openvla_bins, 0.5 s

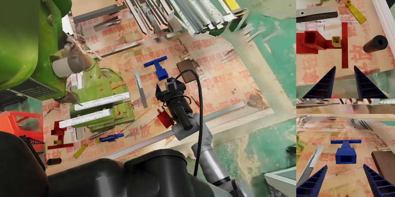R 88 -86 808, -28 -73 63, 93 -36 0, 84. L -548 257 812, 65 17 74, 12 94 -32, 43. Camera 843, -11 -29 -95

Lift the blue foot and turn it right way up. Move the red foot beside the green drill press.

128 128 128 128 128 128 207 138 130 139 128 128 128 103
